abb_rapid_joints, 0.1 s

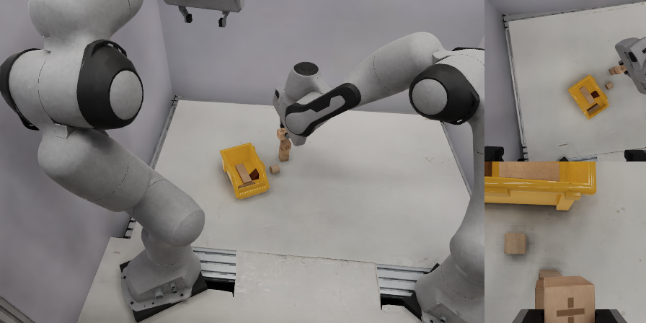R joints -17 32 11 -109 -11 151 -22, 493 82 142, 14 13 -98, 88 43 18, 30. L joints 24 -24 20 -111 8 88 39, 425 319 562, 0 -1 -100, -15 -99 1, 78. Camera -434 123 993, 67 8 -74, 11 -99 0
T_ROB_R: MoveAbsJ [-16.9,32.5,10.9,-109.0,-10.7,151.3,-21.8], vmax, fine, tool0;
T_ROB_R: g_MoveTo 30.4;
T_ROB_L: MoveAbsJ [23.6,-23.8,20.2,-110.6,7.7,88.0,39.3], vmax, fine, tool0;
T_ROB_L: g_MoveTo 77.6;

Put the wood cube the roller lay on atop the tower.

T_ROB_R: MoveAbsJ [-18.7,31.4,11.9,-111.3,-9.7,152.6,-23.7], vmax, fine, tool0;
T_ROB_R: g_MoveTo 20.6;
